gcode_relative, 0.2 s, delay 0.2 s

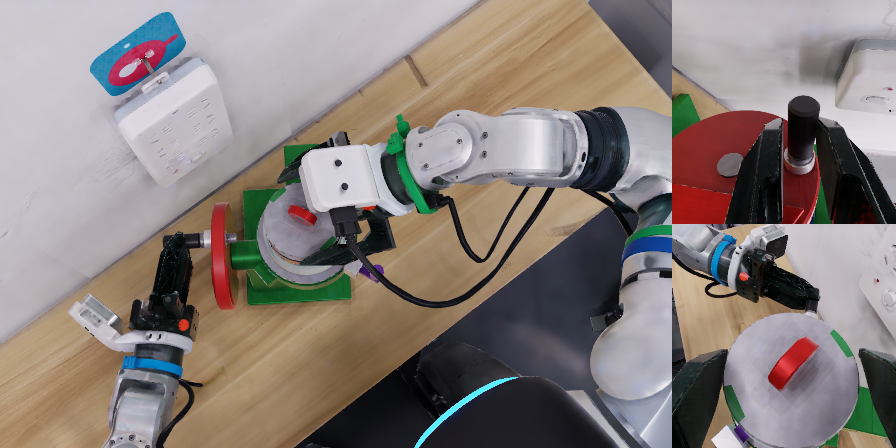R 283 -18 273, 30 76 -57, 93 -37 0, 72. L 357 92 158, 72 -67 -15, 11 -9 99, 15. Camera 127 59 1050, 17 -12 -98, -60 -80 0

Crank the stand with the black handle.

T1 G91 G1 X0.9 Y-0.4 Z-0.1 A-0.1 B-0.2 C0.2 S79.8
T2 G91 G1 X0.1 Y0.6 Z-0.1 A0.0 B0.0 C0.0 S0.0
